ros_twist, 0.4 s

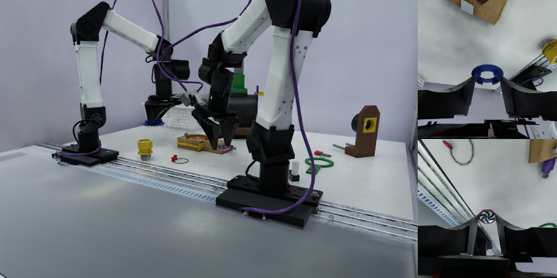R 119 -106 76, 10 24 -97, 93 -36 1, 45. L 226 221 98, 0 -1 -100, -95 -33 0, 62. Camera -598 -497 284, 83 50 -23, 51 -86 0

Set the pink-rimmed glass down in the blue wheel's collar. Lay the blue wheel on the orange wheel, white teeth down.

right_twist: {linear: {x: 0.000, y: 0.000, z: 0.000}, angular: {x: 0.00, y: 0.00, z: 0.00}}
right_gripper: {position: 0.000}
left_twist: {linear: {x: 0.051, y: -0.132, z: 0.012}, angular: {x: 0.00, y: 0.01, z: 0.00}}
left_gripper: {position: 0.021}
